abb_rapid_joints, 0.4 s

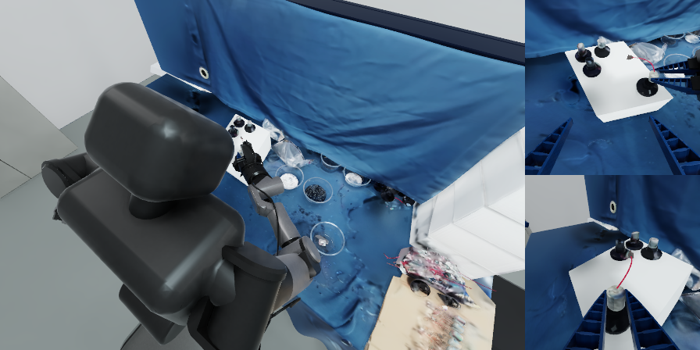R joints -38 -18 51 -85 144 -17 86, 432 183 189, 48 82 -31, 86 -51 0, 23. L joints 23 27 29 -142 -122 -65 -76, 335 322 255, 79 -19 -58, -24 -97 0, 101. Camera -14 -255 945, 45 32 -83, 58 -81 0
T_ROB_R: MoveAbsJ [-38.0,-18.3,51.4,-84.9,144.5,-16.7,86.1], vmax, fine, tool0;
T_ROB_R: g_MoveTo 22.9;
T_ROB_L: MoveAbsJ [23.0,27.4,29.0,-142.1,-122.2,-65.2,-75.6], vmax, fine, tool0;
T_ROB_L: g_MoveTo 101.0;

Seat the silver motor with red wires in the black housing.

T_ROB_R: MoveAbsJ [-38.7,-18.2,53.2,-82.3,143.4,-14.1,85.5], vmax, fine, tool0;
T_ROB_R: g_MoveTo 0.0;
